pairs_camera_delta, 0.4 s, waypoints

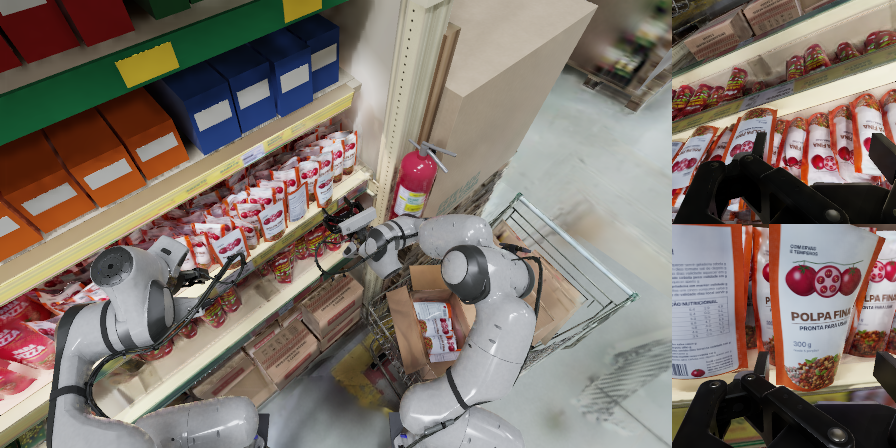R -9 -73 1348, -55 -67 50, 84 -45 31, 89. L -380 156 946, -4 25 97, -96 27 -11, 89. Camera 1133, 1 -57 -82

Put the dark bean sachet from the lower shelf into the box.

R: position x=+0 y=+52 z=-54 rotation rx=-0.2 ry=+1.4 rz=-16.8 | L: position x=-20 y=+39 z=+9 rotation rx=-7.1 ry=-3.6 rz=-15.8 grip=+1
